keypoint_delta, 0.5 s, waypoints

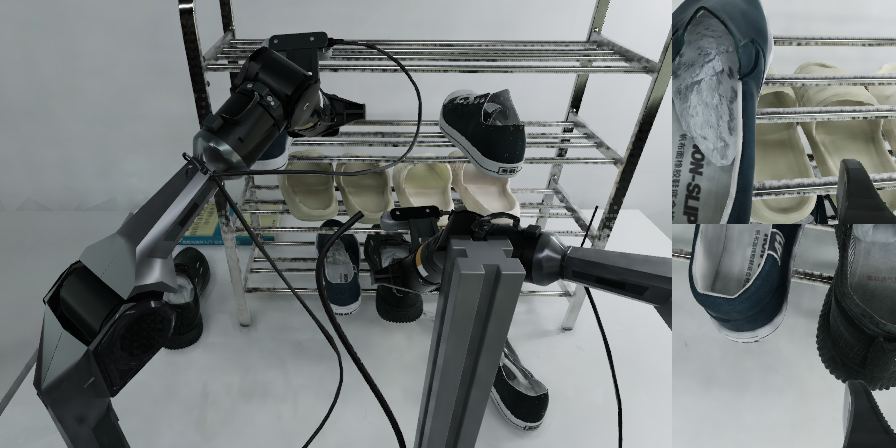R 111 487 559, -15 79 59, 98 4 20, 24. L -23 246 636, 15 49 86, 99 -8 -12, 22. Camera 678, 0 56 83, 100 0 0

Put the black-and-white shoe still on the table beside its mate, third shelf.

R673557466482535375485548392 L535719491447503511438490495
